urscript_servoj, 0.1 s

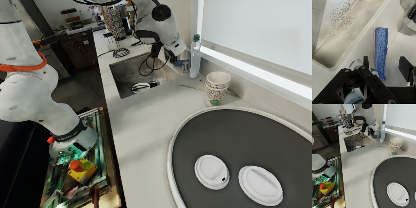R joints -10 15 25 -123 58 162 2, 649 172 99, 42 47 -78, 54 56 63, 51. Camera 276 -495 435, 20 71 -67, 91 -39 -15
servoj([-0.1829, 0.2698, 0.4312, -2.1430, 1.0199, 2.8327, 0.0300])
rq_move(106)

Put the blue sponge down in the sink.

servoj([-0.1820, 0.3143, 0.4313, -2.1002, 1.0257, 2.8659, 0.0234])
rq_move(108)
